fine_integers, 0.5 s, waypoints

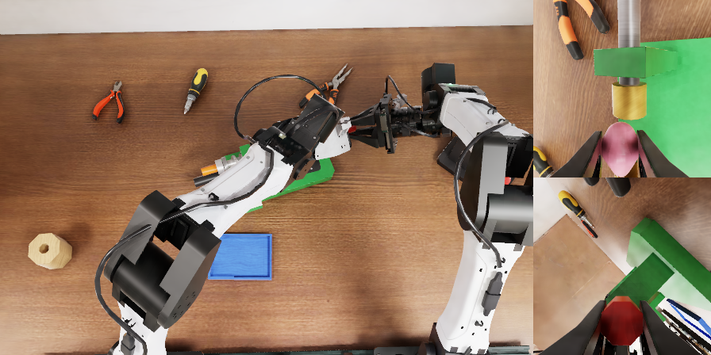R 451 -136 82, 12 91 -40, -68 -22 -70, 22. L 420 -31 92, 55 -10 -83, -82 -25 -51, 22. Camera 39 34 883, 36 0 -93, -2 -100 -1
45055,-13618,8241,-18347,8082,3684,2222,41975,-3113,9209,-21683,17203,-7402,2240

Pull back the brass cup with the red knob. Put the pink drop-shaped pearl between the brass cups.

45703,-16207,6905,-18751,8827,3140,854,41968,-2977,8434,-21805,17274,-7277,978
